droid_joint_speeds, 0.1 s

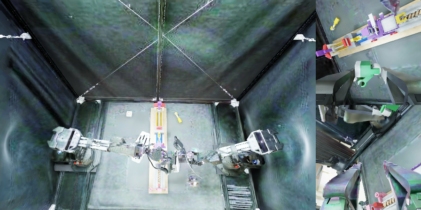R joints 10 -12 45 23 -23 26, -55 -17 243, -4 97 -25, 70 -15 -69, 34. L joints -8 1 -5 22 84 12, 32 74 262, 34 -19 -92, -86 32 -39, 45. Camera -208 17 1216, 45 -1 -89, 2 -100 2

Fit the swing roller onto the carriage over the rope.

[0.03, 0.05, -0.01, -0.18, -0.15, 0.33, 0.44, -0.21, 0.09, -0.07, 0.13, 0.12, -0.38, 1.00]
